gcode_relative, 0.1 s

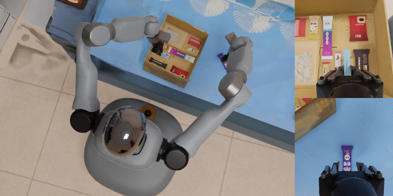R 624 -304 19, 7 6 -100, 76 -65 1, 47. L 507 46 54, -5 -25 -97, -100 5 4, 16. Camera -54 -100 1737, 17 7 -98, 38 -93 0

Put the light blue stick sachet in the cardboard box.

T1 G91 G1 X0.5 Y0.2 Z-5.4 A0.0 B0.0 C0.0 S45.6
T2 G91 G1 X-0.3 Y-0.4 Z-10.4 A-0.2 B0.0 C0.0 S9.4
